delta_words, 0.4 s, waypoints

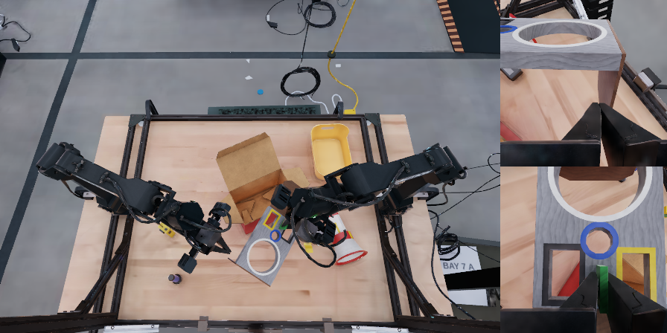R 79 763 179, -53 84 -13, -78 -43 46, 5. L -73 780 117, 67 64 -38, -49 1 -87, 0. Camera 1032, -1 91 41, 100 2 0

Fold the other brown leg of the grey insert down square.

R right 0 close 5 L right 39 up 20 away 47 tipaway 1
